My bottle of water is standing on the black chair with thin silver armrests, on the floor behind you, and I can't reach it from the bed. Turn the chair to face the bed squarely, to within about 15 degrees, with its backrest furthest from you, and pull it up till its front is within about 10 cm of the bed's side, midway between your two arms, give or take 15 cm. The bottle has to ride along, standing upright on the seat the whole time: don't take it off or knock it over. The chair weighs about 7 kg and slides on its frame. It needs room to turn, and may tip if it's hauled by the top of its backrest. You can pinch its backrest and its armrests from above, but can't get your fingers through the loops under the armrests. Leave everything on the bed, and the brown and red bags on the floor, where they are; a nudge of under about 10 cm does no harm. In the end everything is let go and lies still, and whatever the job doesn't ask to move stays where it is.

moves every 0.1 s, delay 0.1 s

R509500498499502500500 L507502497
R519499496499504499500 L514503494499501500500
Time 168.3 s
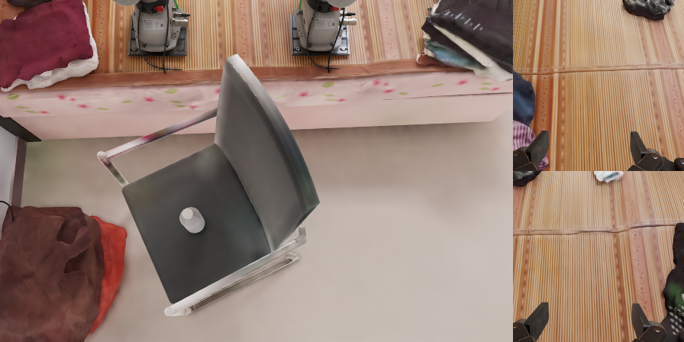C575 R573767582500589546600501499089e557717432 L399767584503588547600497498089e417716435

R541498492496509498500 L531507486498502501500
R562497488494513497500 L546511479497503501500
R586495480489518497500 L564515469495503502500
R601494475485522498500 L575517461495504502500
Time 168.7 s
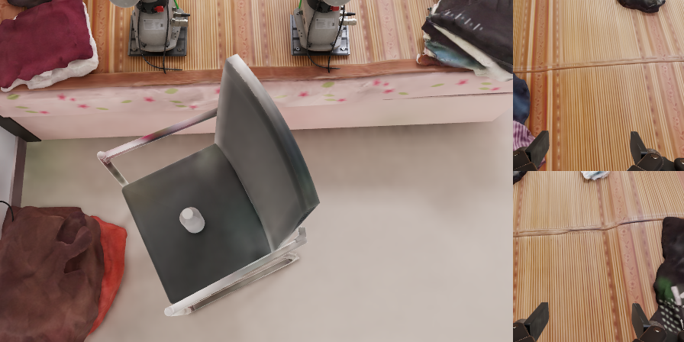C575 R586768579506590543599499488089e554715435 L410770581503590543600500494089e416718433

R609492468481523500500 L579519455493504503500
R611492464479523502500 L579520451493505503500
R608492455479523505500 L576520448492506503500
R604491448479523507500 L573521447491506503500
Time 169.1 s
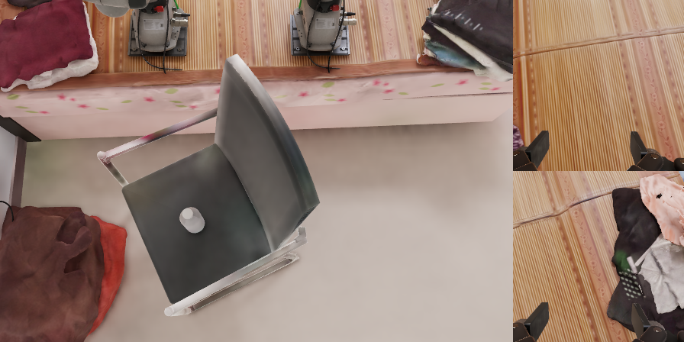C575 R616766568512596526594498465089e550706445 L434776568502594535599503486089e410724428

R596490436481522509500 L570521443490507503500
R588488427482522509500 L568520441489507503500
R576487416485522509500 L564518436489508503500
R566486408488522509500 L562516433488509503500
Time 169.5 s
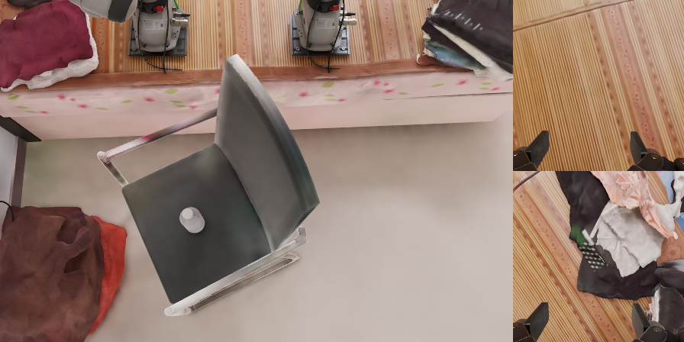C575 R642765548506599509582500443089e552698457 L455783552502597525597504476089e401726427

R553485401491522507500 L558515428488510503500
R543484396494522505500 L555515425487510503500e479493510
R531483393496522503500 L549514420488510503500e478495509
R521483391497521502500 L544513418489511503500
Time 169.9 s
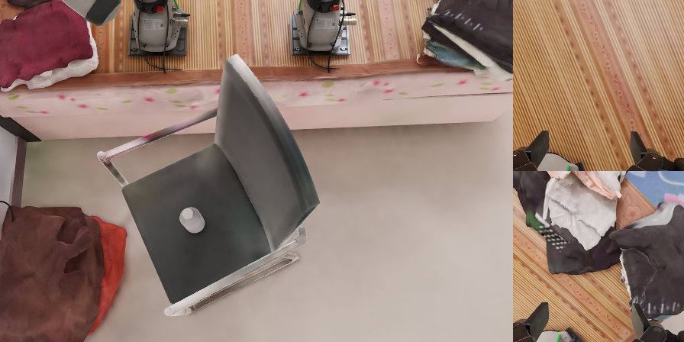C575 R657762517501600502566501425089e551696460 L471789530502599513593503463089e393726429

R508482390498521501500 L537512414490511502500
R498482390499521501500 L531511411491511502500
R485481392500521500500 L522510408493511502500
R477481393500521500500 L515509407494512502500
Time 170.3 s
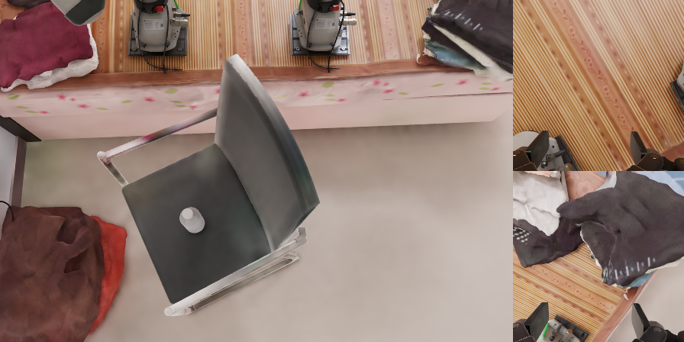C575 R660758484499600500546500411089e544699458 L481793505501600504587501451089e383727432

R466480397500521500500 L506507407496512501500
R458480400500521500500 L499505407498511500500
R449480404500521499500 L489504409500511500500
R444480408500522499500 L483503410501511499500
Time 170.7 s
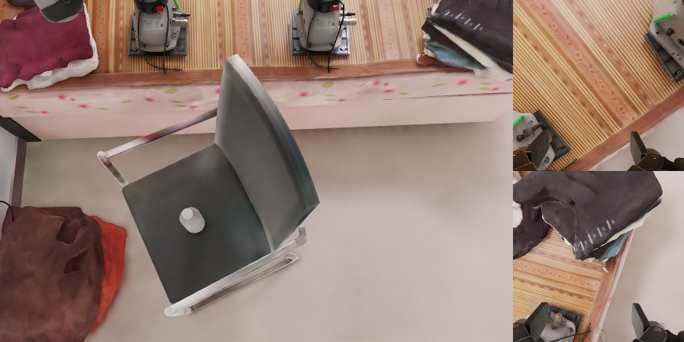C575 R649753452499600500524500403089e532703455 L482796476499600498579500438089e371730438

R437481412500522499500 L475502413501511499500
R432481416500522499500 L470501415501510499500
R427481421500522499500 L463501418500510500500
R423480425500522499500 L458501421498509500500
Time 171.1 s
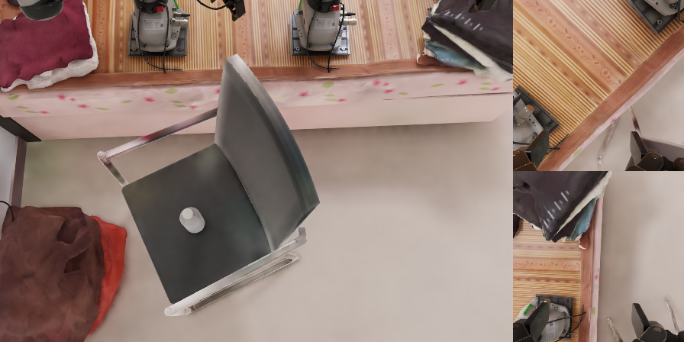C575 R630748425500600500501500400089e520708457 L474797450498600497569499428089e357737445

R419480430500522497500 L452502424497509500500
R416480433499522495500 L448502427496509501500
R412482438497522492500 L443503430495508501500
R408483442496522490500 L440504433494508501500
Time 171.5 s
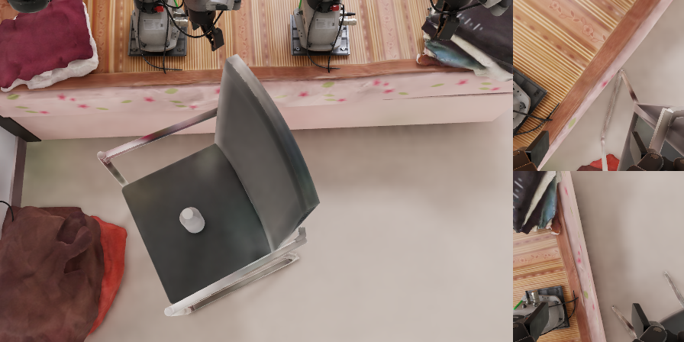C575 R605743404503600498476499403089e508714462 L458797427495600492560497420089e347743455

R405485448494521489500 L438505435493507501500e471517544
R402486452492521488500 L436506437493506501500e475513546
R400489458490521489500 L434508438492506502500
R400491462489521489500 L435509437492505501500
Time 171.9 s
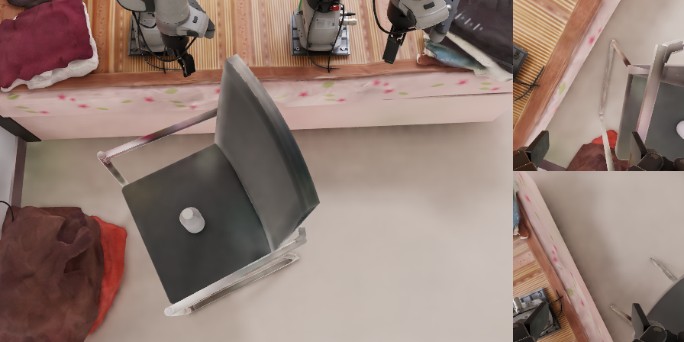C575 R570739386512599488450496413089e494724473 L435799405489598483552491415089e338747469

R400494467488520489500 L439511436492504500500
R401496468487520489500 L443513435493503499500e490509528
R400499471486520491500 L445515433493502499500e493506521
R400502473487521492500 L445515432494502499500
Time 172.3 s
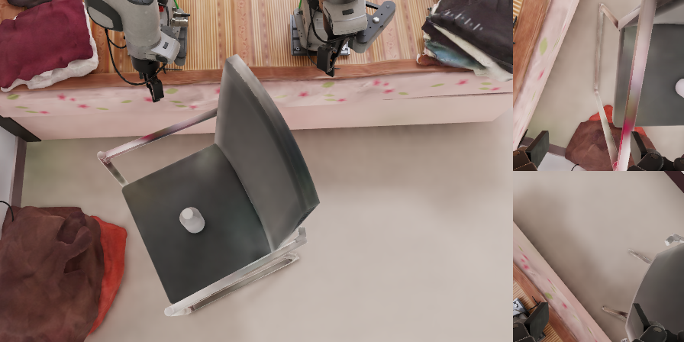C575 R542738378516596475433492426089e485733484 L419802389487596477547486413089e335749477

R407504476489519494500 L448515434495502500500
R414506478491517495500 L452514437496502500500
R429505481493514497500 L461512445497501500500
R440504483495512498500 L468510452e503495491
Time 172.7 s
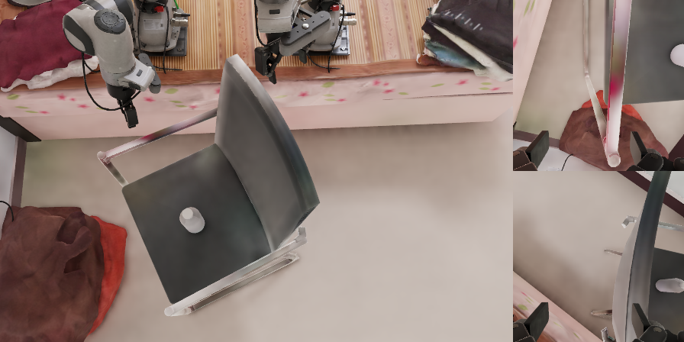C575 R514740372514592464418490443089e481741493 L402807372486595473543482412089e334751480

R456502486497508499500 L478507462498499499500e504493491
R467500488498506500500 L485504469
R480499490498503500500 L492502478
R489498492 L497501484
